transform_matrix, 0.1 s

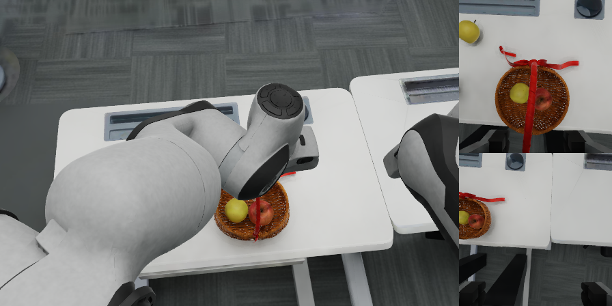R 307 -390 411, 2 -1 -100, 2 -100 1, 78. L 403 -126 258, 2 2 -100, 1 -100 -2, 44. Camera 70 -9 1056, 44 -6 -90, -15 -99 0
right matrix: 1.000 0.016 0.022 0.307 0.016 -1.000 -0.013 -0.390 0.022 0.013 -1.000 0.411; gripper: 0.078
left matrix: 1.000 0.009 0.017 0.403 0.008 -1.000 0.022 -0.126 0.017 -0.022 -1.000 0.258; gripper: 0.044

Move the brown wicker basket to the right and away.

left matrix: 0.998 -0.070 0.010 0.402 -0.070 -0.997 0.012 -0.118 0.009 -0.012 -1.000 0.259
